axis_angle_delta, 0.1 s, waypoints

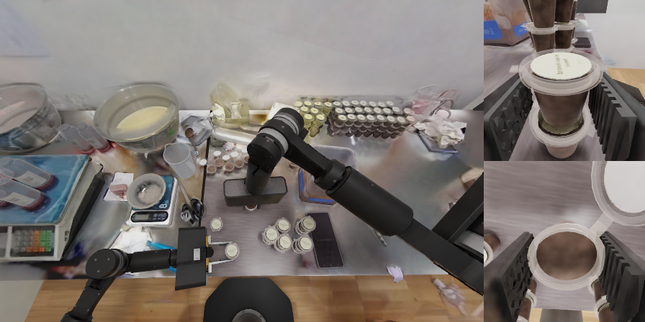R 461 12 103, 1 2 -100, 7 -100 -2, 37. L 341 76 56, 10 -98 -17, -99 -10 0, 36. Camera 293 46 631, 52 -1 -85, -1 -100 1

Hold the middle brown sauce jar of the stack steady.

right position: -11.4 3.5 1.6; rotation: -0.02 -0.01 1.00 37.5; gripper: 2.6
left position: 0.0 0.0 0.1; rotation: 0.80 0.59 -0.09 0.4; gripper: 2.5
